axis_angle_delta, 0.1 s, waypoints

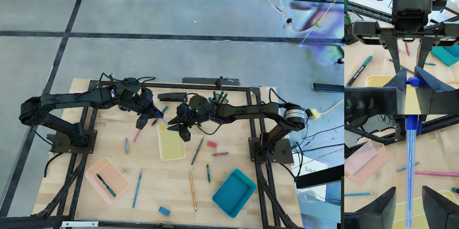R 43 8 182, -14 86 -48, 95 -2 -32, 25. L 64 55 246, -15 -87 -47, -95 0 31, 8. Camera -298 -6 1039, 42 1 -91, 5 -100 1

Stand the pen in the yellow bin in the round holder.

right position: 0.1 0.0 -0.1; rotation: -0.81 0.10 -0.57 0.5; gripper: 2.8
left position: 0.0 0.0 -0.2; rotation: -0.81 -0.47 0.35 0.3; gripper: 0.0
